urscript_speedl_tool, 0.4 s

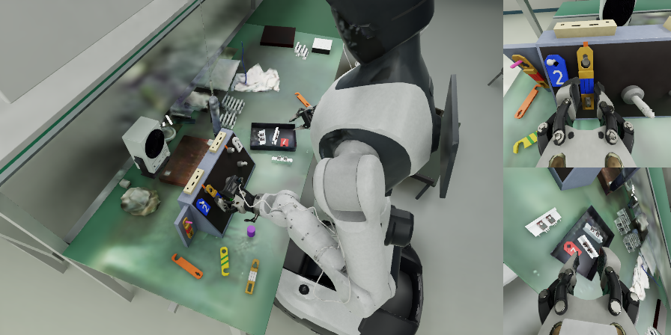R 184 867 924, -82 57 -8, -45 -55 70, 35. L -115 852 531, -90 28 34, 36 1 93, 23. Camera 995, 0 79 62, 100 0 0

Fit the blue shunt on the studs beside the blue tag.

speedl(in_tool([0.000, 0.000, 0.000, 0.00, 0.00, 0.00]), a=5) # right
rq_move(180) # right
speedl(in_tool([-0.001, 0.002, 0.007, 0.00, 0.00, 0.00]), a=5) # left
rq_move(255) # left
